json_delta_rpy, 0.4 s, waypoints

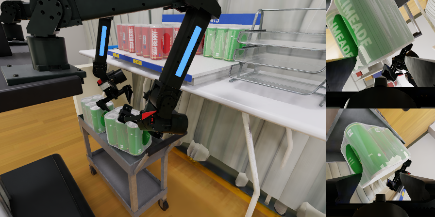R 228 -195 -136, 19 85 -49, -70 47 54, 86. L 250 -42 -139, -19 -90 -38, 80 -36 47, 86. Camera -86 -667 205, 61 65 -45, 73 -68 2

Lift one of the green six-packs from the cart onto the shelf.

{"right": {"position": {"x": -13.1, "y": 20.3, "z": 38.1}, "rotation": {"roll": 6.8, "pitch": 2.8, "yaw": -0.7}}, "left": {"position": {"x": 5.5, "y": -16.9, "z": 45.3}, "rotation": {"roll": -5.6, "pitch": -3.2, "yaw": -2.5}}}
